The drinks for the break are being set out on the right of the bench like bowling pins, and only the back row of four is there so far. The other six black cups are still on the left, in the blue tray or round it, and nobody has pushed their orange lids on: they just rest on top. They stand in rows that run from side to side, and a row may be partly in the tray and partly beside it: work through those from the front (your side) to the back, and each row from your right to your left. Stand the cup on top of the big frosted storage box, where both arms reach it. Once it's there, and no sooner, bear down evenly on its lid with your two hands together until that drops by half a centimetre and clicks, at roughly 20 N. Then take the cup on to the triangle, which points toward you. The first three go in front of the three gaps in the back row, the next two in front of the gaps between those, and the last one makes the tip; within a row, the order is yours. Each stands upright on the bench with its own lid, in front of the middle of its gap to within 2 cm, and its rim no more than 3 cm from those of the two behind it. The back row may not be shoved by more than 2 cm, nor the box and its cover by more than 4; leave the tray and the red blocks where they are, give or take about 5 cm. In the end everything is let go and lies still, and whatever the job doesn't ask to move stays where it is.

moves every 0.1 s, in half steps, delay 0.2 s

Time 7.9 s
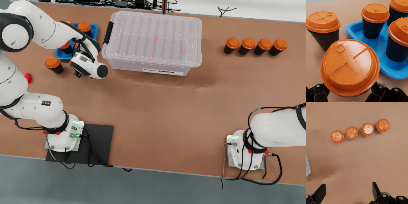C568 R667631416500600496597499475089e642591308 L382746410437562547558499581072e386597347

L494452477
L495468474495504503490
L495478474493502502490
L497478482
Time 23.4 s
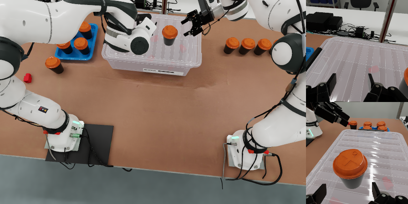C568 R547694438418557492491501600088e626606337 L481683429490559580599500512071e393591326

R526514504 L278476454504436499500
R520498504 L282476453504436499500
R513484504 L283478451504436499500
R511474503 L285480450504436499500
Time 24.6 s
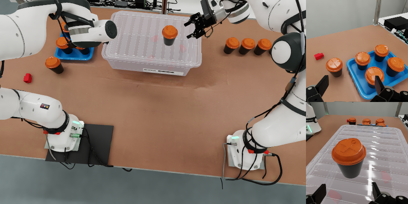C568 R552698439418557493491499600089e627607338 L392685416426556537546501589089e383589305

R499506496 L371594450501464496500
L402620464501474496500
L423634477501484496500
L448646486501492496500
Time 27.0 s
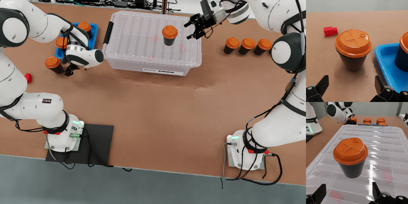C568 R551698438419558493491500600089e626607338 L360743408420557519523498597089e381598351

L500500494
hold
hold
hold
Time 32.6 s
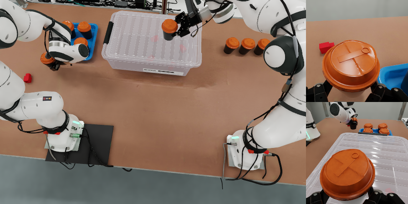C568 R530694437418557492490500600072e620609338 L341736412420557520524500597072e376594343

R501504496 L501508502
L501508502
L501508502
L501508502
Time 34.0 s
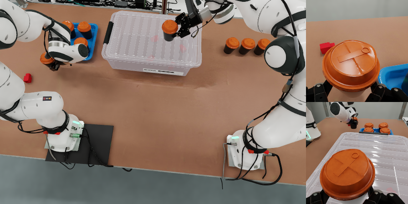C568 R531694436419557492490500600072e620608338 L341737412420557519524500597072e376594343

hold
hold
hold
hold
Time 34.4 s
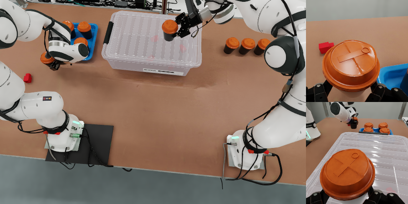C568 R531694436419558492490500600072e621608337 L341737413421558519524500597072e376594343

R513500500500504500490 L499484498
R525500499500506500490 L499468498
R567498493499514502490 L501426498
R603494490499522502490 L500382500
R645488483499530504490 L511336503502508501490
R674484477499536504490 L524306503506514502490
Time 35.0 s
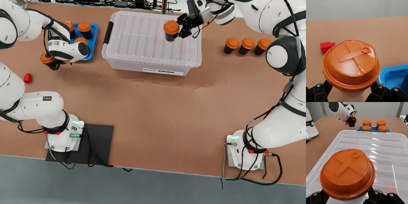C568 R535696437419559495494500600072e622606336 L341735413421558517522501598072e376593340

R686482471499540504490 L555304498506522502490
R690482468501542504490 L583316489506530502490
R684482466501542504490 L620354490506538502490
R681484467501540504490 L643388491505544504490
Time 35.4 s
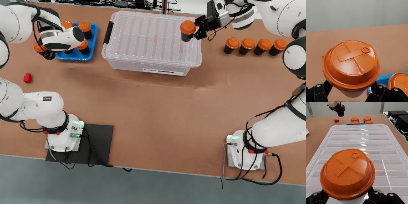C568 R557696437419559507509500600072e628600328 L344715417421559518524502597072e379589323

R679484468501540504490 L662430497503548503490
R678482472501540504490 L671460500501552504490
R676482476501542504490 L674482505501552504490
R676480478503542505490 L679492510499552502490
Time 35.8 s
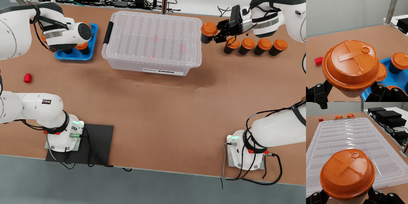C568 R590696432423559526532500595072e636593315 L369695419428558538546499589072e382589301

R675480480503540505490 L681494517500552500490
R675480482503540505490 L685494525498552499490
R672494485503540505490 L689496532498554499490
R669506488503540503490 L691498537498554501490
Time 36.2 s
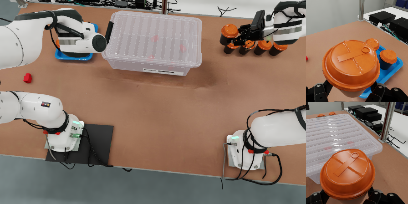C568 R619696429431559541551500586072e640590306 L396694420440557556568499574072e383590298

R652536494505536504490 L693500540499556504490
R638562500505534504490 L695502540499556504490
R610594508503526503490 L699504541499556502490
R591624517501522502490 L700504542499556502490
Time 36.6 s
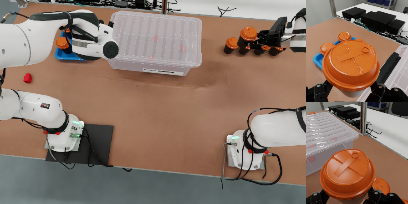C568 R644699426440559554567500574072e644590304 L424693423457558569585499553072e385589304

R565648528499516502490 L701504540501556502490
R546660533498510501490 L702504538501556502490
R530660538498506501490 L704504537499556502490
R520652546 L704504537499556502490
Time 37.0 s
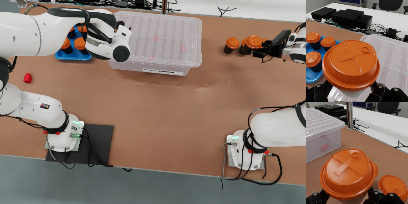C568 R656715423446558561575500566071e647593312 L452694427477558578596499529072e388589316

R510628551 L706504537501556502490
R501608552 L706506537501556502490
R499582550505500504490 L709508534501556502490
R500566548505502504490 L712508533501556502490
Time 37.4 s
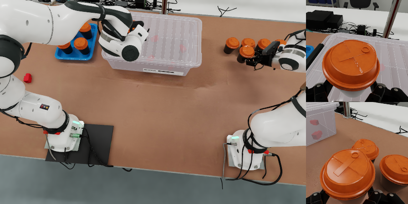C568 R658737424448560561576501565071e650601329 L481694432498558582600499503072e393592331

R504546541507502504490 L700506531501554502490
R506532535507502504490 L689506530502550501490
R509522532507502504490 L660512525504544501490
R510518530505502504490 L633520522504538501490
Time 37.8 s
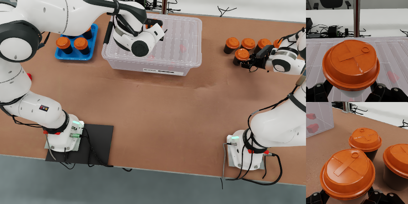C568 R657747427448560560576501565071e651607337 L508694435519559579597499478072e399600346

R508512530505502504490 L597538513506528502490
R506510529505502504490 L567552508506520502490
R506508527505502504490 L544548501506514502490
R506508527505502504490 L532538497506512502490
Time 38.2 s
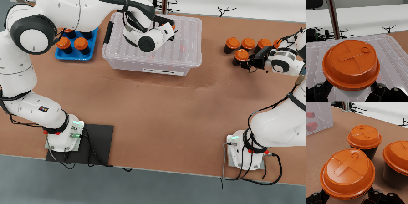C568 R657749427448560561576501565071e651608339 L524698439530559575593498464072e404608357

R506508527505502504490 L526520495506508500490
R506508527505502504490 L522508496507508498490
R506510523505500504514 L521504494507506498490
R506510514503500503507 L519504493507506498490
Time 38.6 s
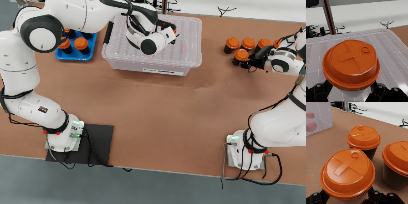C568 R657749428448559561576500565071e652609339 L527704439531560574592500461072e407612361

R504508507502500501518e494510513 L519504493505506497490
R501506502500500500515e489506509 L519504493505506497490
R505490489500500500508 L519504493505506497490
R515476477 L517504493505506497490
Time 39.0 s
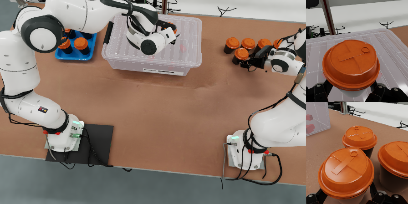C568 R658750431447557563576500565083e653611341 L527704439532560574592500461072e407612361

R526456462 L515504492505504497514
R533436445 L512504493502504499507
R526398441 L508504494500502500518
R515360442 L502502499500502500512
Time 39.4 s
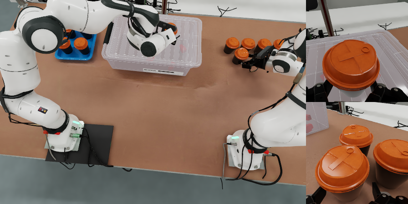C568 R662750430448557563577500564089e653611341 L529705439533557575591500459074e408612360

R498316451 L494488494500500500510
R486288456497498503500 L488476486
R464278460498494501460 L477460464
R449280462496492499460 L466444446
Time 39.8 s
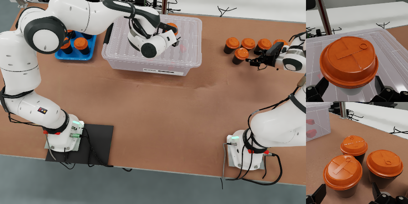C568 R667734427447557563576499565089e652603331 L530706438534558574591500458089e408613360

R416300468496484499460 L451428427
R391320473496478499460 L435420411
R359358482496470499460 L420414405501494504460
R336386488494464498460 L411414402501494504460
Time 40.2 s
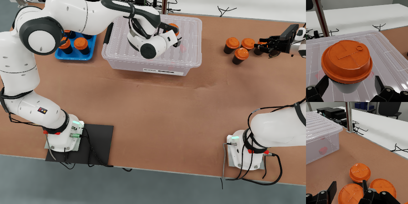C568 R661703427442556560571499570052e648592310 L531700432537557573590498456089e407609357

R321426496494458498466 L409420408500494506460
R316450507495456496483 L407428413500492506460
R316472515495454496490 L416448433502494509460
R316486520495452496500 L425464450502494509460
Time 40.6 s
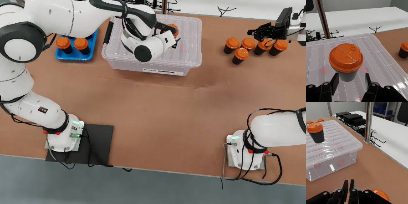C568 R636686429432555548557499582005e643589301 L527688419538557573590496456050e402600344

R320498527494452494500 L436484468501496511470
R325506533494452494500 L446496484499496510485
R326510537494452494500 L454504492499496510500
R325508539494450494500 L460504494500496508500
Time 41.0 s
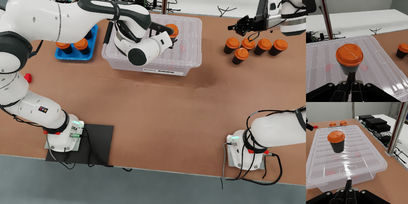C568 R606681431422555530535498594000e640591306 L522682412538556574590496457002e397594334

R333506539494452492500 L462504495500496508500
R341504542494456492500 L464502493500496508500
R368502537496464493500 L466498494500496506500
R390502533496468493500 L475494494
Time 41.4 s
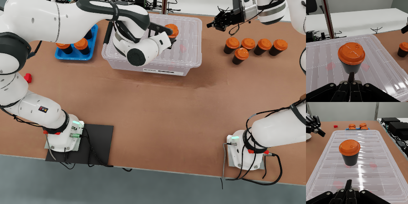C568 R578682436417555509510498600000e635595320 L521682412537557574590497457000e397594333

R426502524496478493500 L485492495
R454498520496484493500 L493496496
R479498513496492493500 L500498500
R496496505496496493500 L504502501
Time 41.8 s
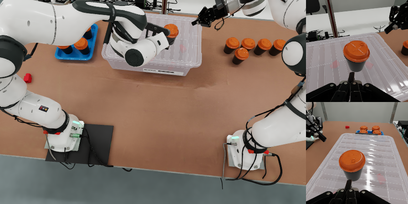C568 R560682440416555495494499600000e630602331 L517682411534557575591500459000e395593330

R504494501497498491500 L505504504
R505494497497498491500 L505504504
R506494495497500491500 L505504504
R506496495496500493500 L506504502
